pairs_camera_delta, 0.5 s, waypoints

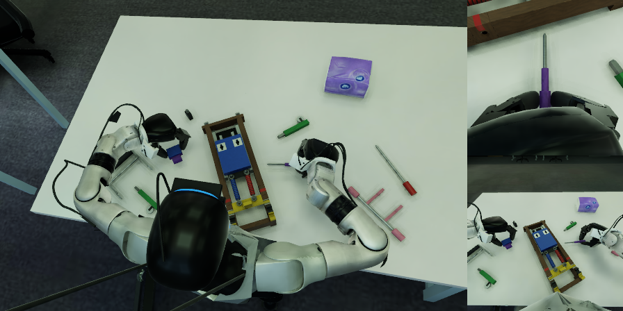R 180 25 945, -44 34 83, 7 -91 42, 11, tips -27 78 126, -27 97 121, -56 44 53. L -170 -13 998, 24 66 71, 92 -40 6, 39, tips 25 59 123, 30 110 125, 53 40 49. Camera 902, -14 -45 -88

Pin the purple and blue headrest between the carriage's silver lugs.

R: position x=-48 y=-95 z=+36 rotation rx=-3.8 ry=-7.3 rz=-8.2 grip=-11 index index_x=+0 index_y=+0 index_z=+0 middle middle_x=+0 middle_y=+0 middle_z=+0 | L: position x=+90 y=-74 z=-8 rotation rx=+5.1 ry=-1.9 rz=-1.9 grip=-39 index index_x=+0 index_y=+0 index_z=+0
